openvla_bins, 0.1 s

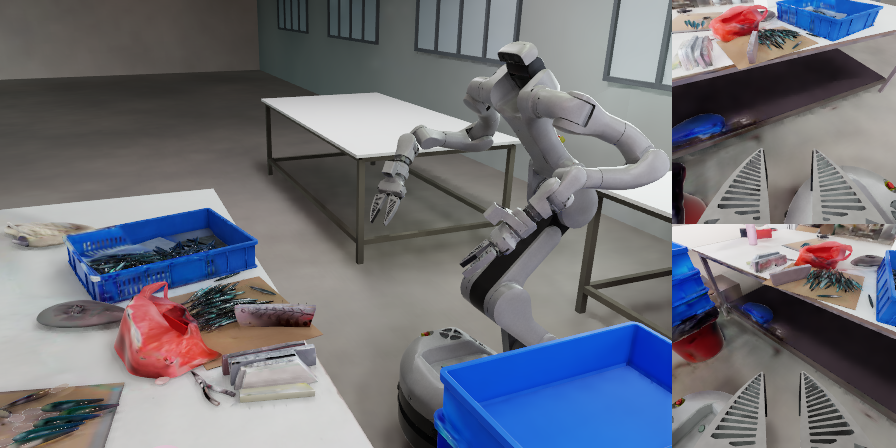R 156 -14 2211, -36 85 -38, -88 -17 45, 44. L 395 132 1858, -70 65 29, 7 -34 94, 61. Base. Camera 895, 0 -94 -34

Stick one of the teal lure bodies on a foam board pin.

128 128 128 128 128 128 95 128 128 128 128 128 128 132 132 127 128
